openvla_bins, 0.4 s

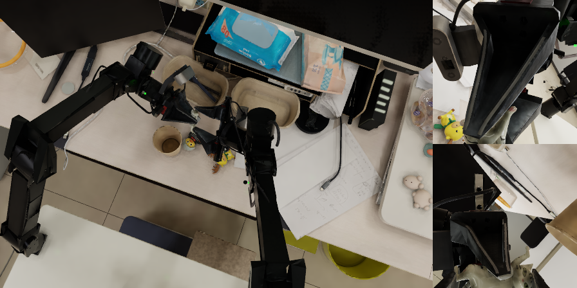R -47 -61 924, -80 -40 45, -17 87 47, 52. L -54 -60 927, 84 54 2, -26 43 -86, 18. Camera 1044, 0 -23 -97

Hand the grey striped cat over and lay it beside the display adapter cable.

128 129 129 127 129 128 53 128 128 129 129 129 128 0
